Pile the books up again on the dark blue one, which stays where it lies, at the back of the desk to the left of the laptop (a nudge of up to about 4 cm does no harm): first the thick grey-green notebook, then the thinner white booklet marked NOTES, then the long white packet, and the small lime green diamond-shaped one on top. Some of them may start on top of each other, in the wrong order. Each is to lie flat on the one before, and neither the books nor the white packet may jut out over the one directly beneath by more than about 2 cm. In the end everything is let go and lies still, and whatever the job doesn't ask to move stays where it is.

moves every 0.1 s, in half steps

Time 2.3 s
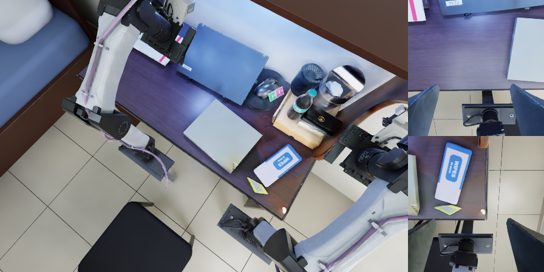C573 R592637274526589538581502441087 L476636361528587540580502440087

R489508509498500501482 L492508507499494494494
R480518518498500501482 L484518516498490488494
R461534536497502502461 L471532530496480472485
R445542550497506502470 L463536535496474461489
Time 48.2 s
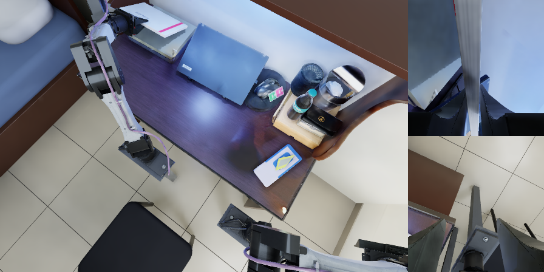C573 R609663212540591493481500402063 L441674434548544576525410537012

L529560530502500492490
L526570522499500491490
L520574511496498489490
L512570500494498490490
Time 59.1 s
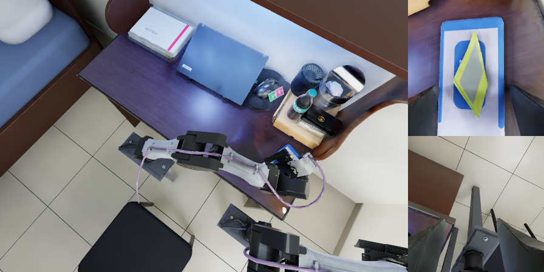C573 R609663212540591493481500402063 L580709287559560555559516421087

L470516524480502498500
L470516524479502496500
L469516522480502498500
L469520522479502500500
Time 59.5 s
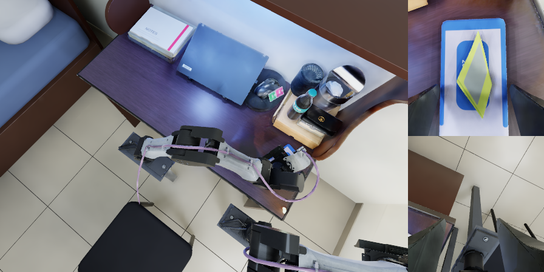C573 R609663212540591493481500402063 L580710288563560549558505419087

L471524521484500504500
L474518519489500504500
L477510513494500506500
L476508511497500506500
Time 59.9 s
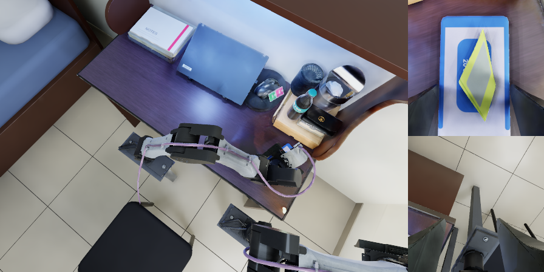C573 R609663212540591493481500402063 L579711289564561546558500419087

L476508511497500506500
L476508511497500506500
L478508510499502505500
L484506509
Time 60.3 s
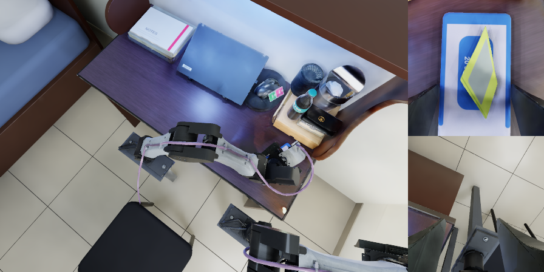C573 R609663212540591493481500402063 L577711290563563545559499419087

L490506506
L494506506
L496506505
L496506505
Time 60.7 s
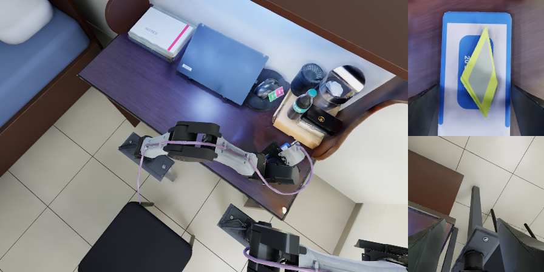C573 R609663212540591493481500402063 L577711290563563545558499419087

L496506505
L498506504
L498506504
L497506502
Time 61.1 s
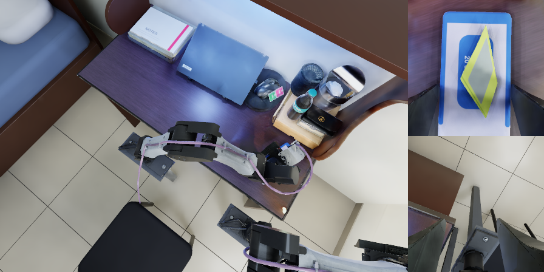C573 R609663212540591493481500402063 L577711290563563545558499419087

L497506502502500503484
L497504502502500503484
L499504503501498502486
L499504503501498502487
L499504503501498502487
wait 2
L501490502
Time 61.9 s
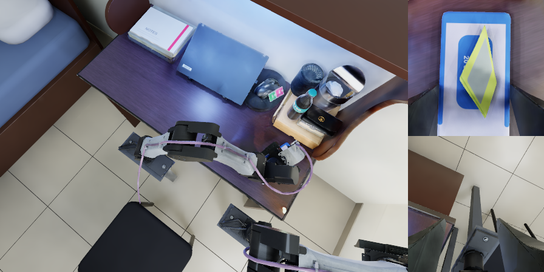C573 R609663212540591493481500402063 L577711290563563545558500419085

L501480502
L495456503
L490432506
L484410509499500494490
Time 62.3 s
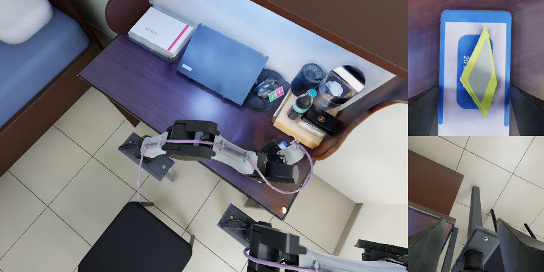C573 R609663212540591493481500402063 L572710292558567546558506419085

L489390509498500488490
L498386501496500481490
L509388495494502478490
L515412489494502478490
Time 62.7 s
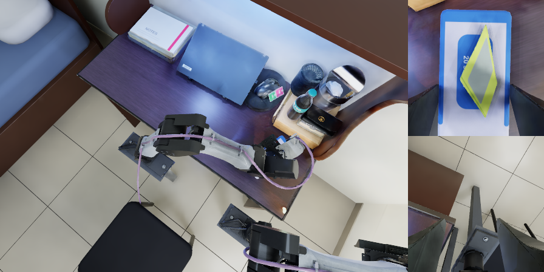C573 R609663212540591493481500402063 L569702295557567547559507419085

L514436488495502482490
L514448488495502482490
L515448487495502482490
L517446486495502482490
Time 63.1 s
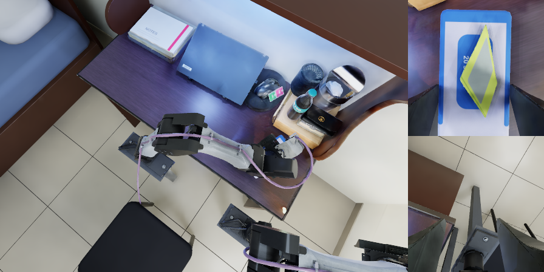C573 R609663212540591493481500402063 L568702295556568547558508419085

L522440485494500481490
L520446486495500482490
L518458487496500484490
L513476490497500490490
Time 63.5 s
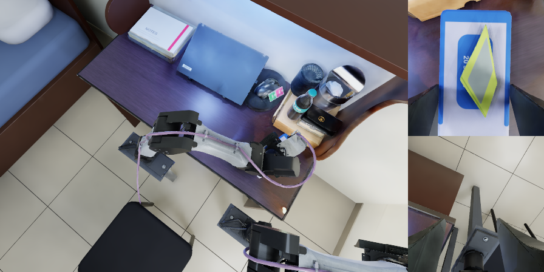C573 R609663212540591493481500402063 L570696295561564546558503419085

L508490493
L506496494
L504496495
L504496495
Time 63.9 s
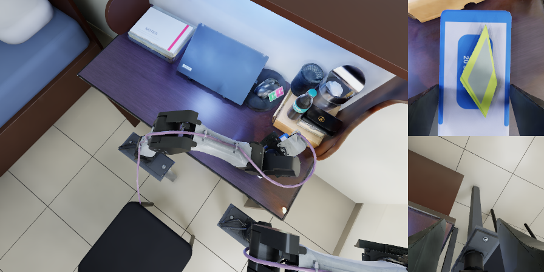C573 R609663212540591493481500402063 L570695295561564546559502419085

L504496495
L505496497
L502498496
hold
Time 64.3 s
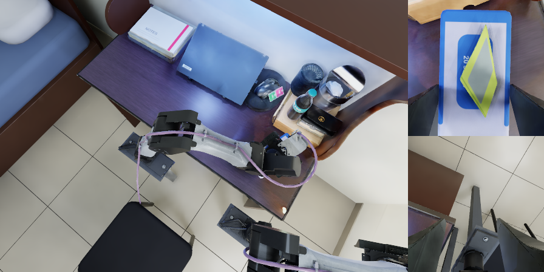C573 R609663212540591493481500402063 L570694294562564546559501419085

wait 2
L490500506500498500490
L479498516500494500490
L456496532500488500490
L434496549501482502490
L407496574502474503490
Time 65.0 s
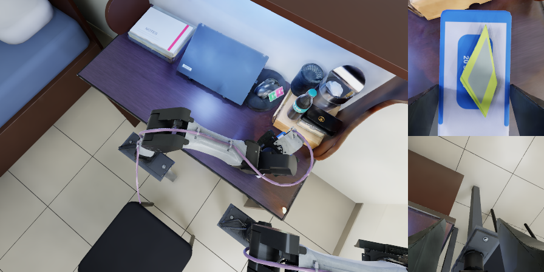C573 R609663212540591493481500402063 L566692296562563547561498421085

L391498592503468505490
L371498613504460507490
L362498618503456505490
L356500619503454505490
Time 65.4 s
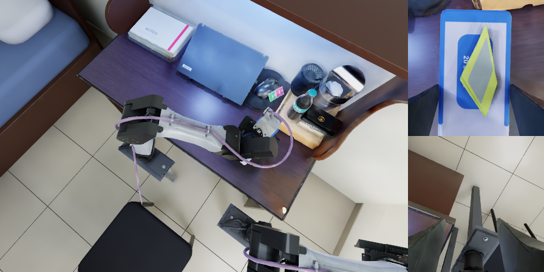C573 R609663212540591493481500402063 L547687310553564556574498433085

L355502617503452505490
L354506616504450507490
L353508614504450507490
L352510612504448507490
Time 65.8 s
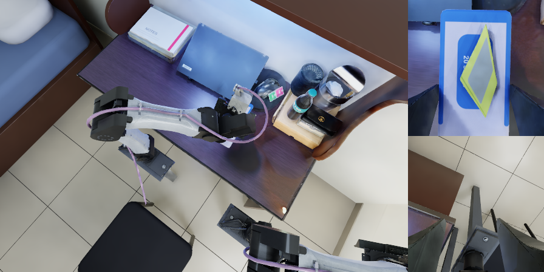C573 R609663212540591493481500402063 L526683328538563568589497454085

L351512610504448507490
L351514610503446510490
L349518607501446511490
L350520604500444512490
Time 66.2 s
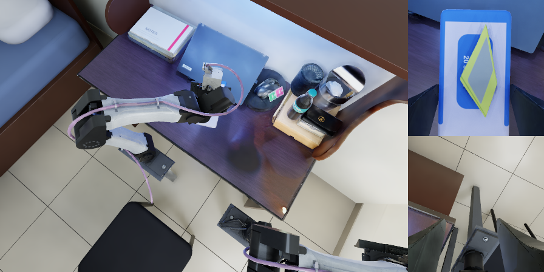C573 R609663212540591493481500402063 L508681344520562576597495478085

L350522600498444513490
L352524596496444514490
L352526592495446515490
L356528591493448516490
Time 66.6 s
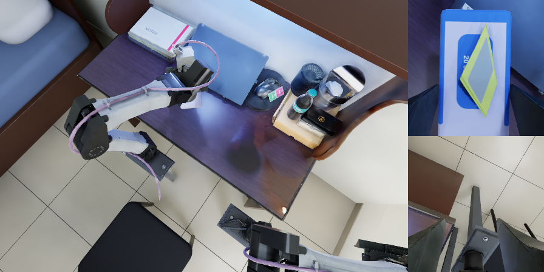C573 R609663212540591493481500402063 L482679364490561578598494517085

L365526594490450515490
L378524604489450513490
L390516614492452509490
L402514623494452506490
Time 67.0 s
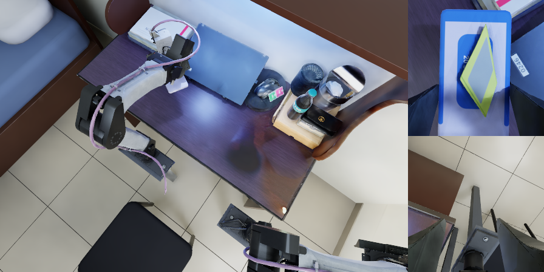C573 R609663212540591493481500402063 L462680383465562570588497547085

L409516626492452507490
L423522627492454507490
L432524622494454506490
L442526612496456505490
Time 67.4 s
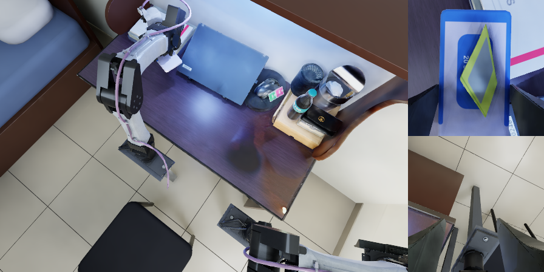C573 R609663212540591493481500402063 L453680402451564560577499564085

L447526604496458505490
L451526592498460504490
L455526586499462505490
L459534577499466505490
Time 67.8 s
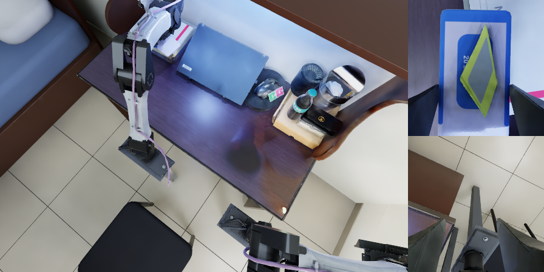C573 R609663212540591493481500402063 L449680421441565548563499578085

L462540575499470505490
L467556567499476505490
L474570563497480506490
L478580547494486506490
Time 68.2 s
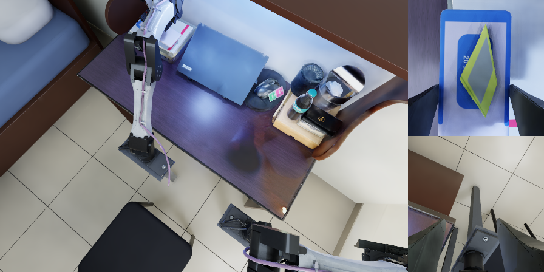C573 R609663212540591493481500402063 L448684433437564544555497584085

L480584537492490507490
L478576517491492508490
L474566503491492508490
L472552495491494508490
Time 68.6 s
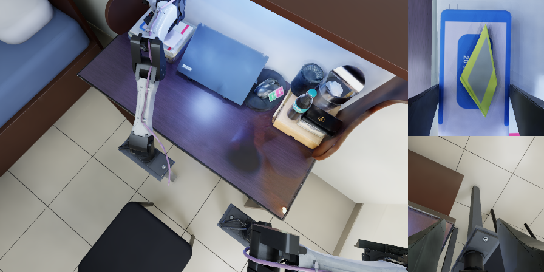C573 R609663212540591493481500402063 L449690437437564543554497584085

L472544495493494508490
L470544492491494508490
L469546486487494510490
L469546486487494510490
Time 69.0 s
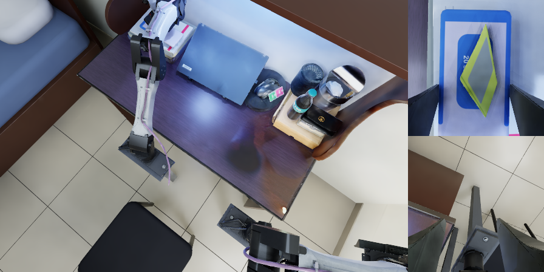C573 R609663212540591493481500402063 L449690438437564545554495584085

L469546486487494510490
L474542487488494507490
L483534491490496506490
L494524494493500504490
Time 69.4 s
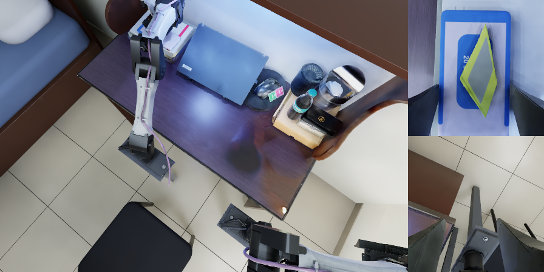C573 R609663212540591493481500402063 L445694437434563540551500586085

L501510497
L501506497
L501504497
L501504497
L501504497
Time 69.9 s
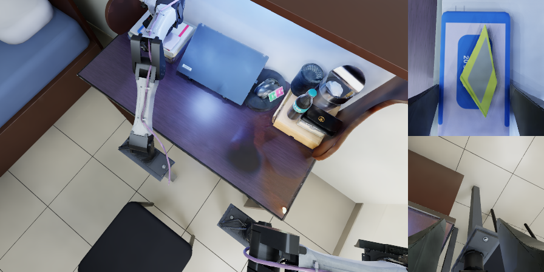C573 R609663212540591493481500402063 L445695437433563540551500586085

L501500497498500501514
L499496498
hold
L501496502
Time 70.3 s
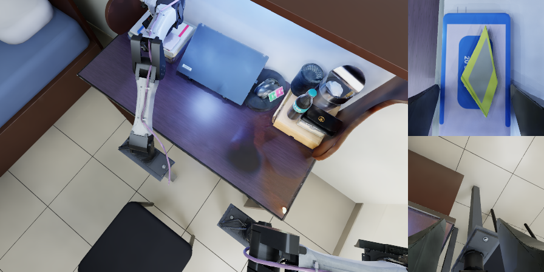C573 R609663212540591493481500402063 L445695437432562539551501586087

L501494502506502494500
L500490500513502490500
L500486493518502483500
L500482488522502478500
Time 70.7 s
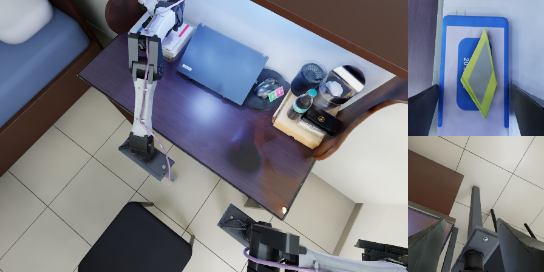C573 R609663212540591493481500402063 L445695437433560544551495586087

L499476487521504476500
L499470487518504476500
L499442489514504480500
L502412492513504483500
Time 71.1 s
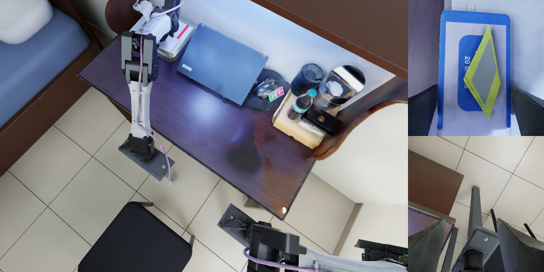C573 R609663212540591493481500402063 L443696434437561547550486585087

L500384477508504491500
L497366458503506494500
L510368432500520493500
L527378413496536493500
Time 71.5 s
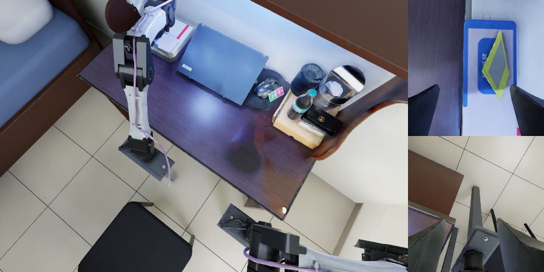C573 R609663212540591493481500402063 L441683424438564546553490584087

L544402392488554491500
L559426386483564491500
L573444382480572489500
L582450382480576489500
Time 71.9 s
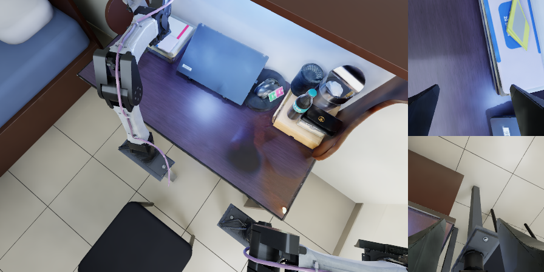C573 R609663212540591493481500402063 L445674406450569552570497572087

L579452381480578489500
L579452376477578488500
L577456385478574490500
L575458393481570488500
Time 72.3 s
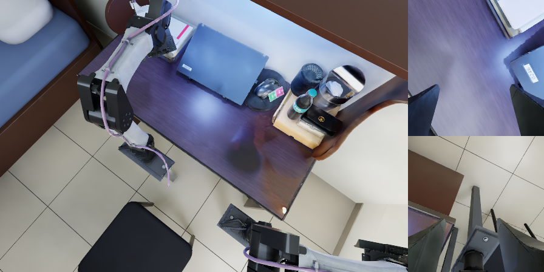C573 R609663212540591493481500402063 L454668384472579554591504541087

L562466416486558487500
L551472436490546487500
L539478464496532489500
L531484478499522489500
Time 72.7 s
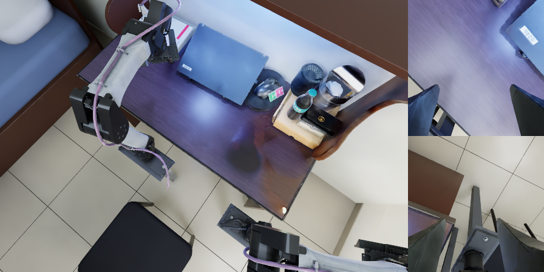C573 R609663212540591493481500402063 L458666376483583553597505524087

L527484487501516490500
L523484487503512489500
L524482489503510489500
L522482490503510489500
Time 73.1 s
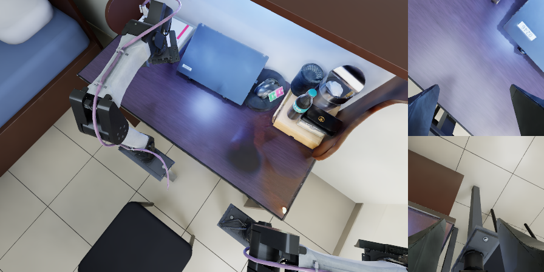C573 R609663212540591493481500402063 L459666375486584553598504520087

L518482492504508491500
L511486496503506494500
L508492498
L503496501
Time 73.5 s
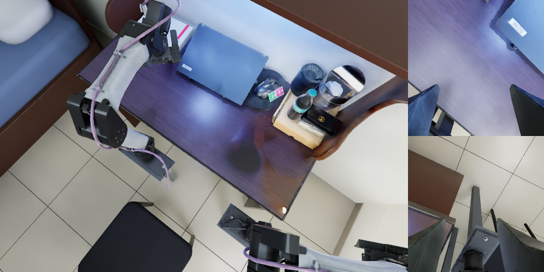C573 R609663212540591493481500402063 L461664374491584554599500517087

hold
hold
hold
hold
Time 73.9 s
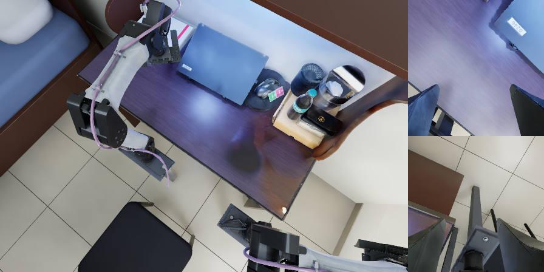C573 R609663212540591493481500402063 L461664374491584554599500517087

hold
hold
hold
hold
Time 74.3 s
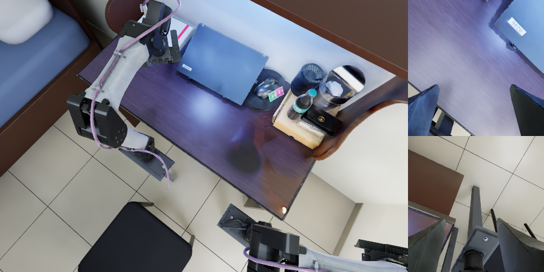C573 R609663212540591493481500402063 L461664374491584554599500517087

hold
hold
hold
hold
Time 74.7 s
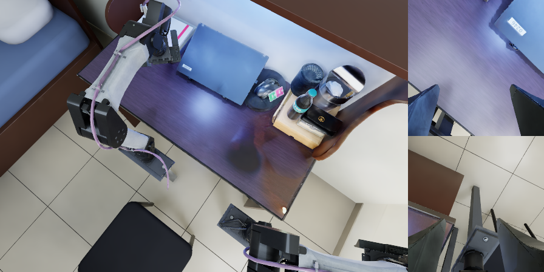C573 R609663212540591493481500402063 L461664374491584554599500517087

done
